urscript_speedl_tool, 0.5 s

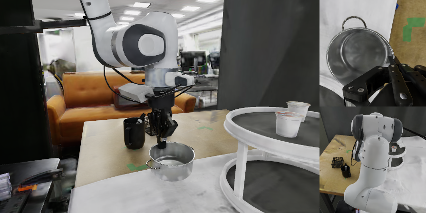R 4 240 542, 0 100 1, -49 0 87, 4. Camera 331, 0 23 97, 100 0 0

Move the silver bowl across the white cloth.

speedl(in_tool([0.000, 0.000, -0.001, 0.00, 0.00, 0.00]), a=5)
rq_move(254)
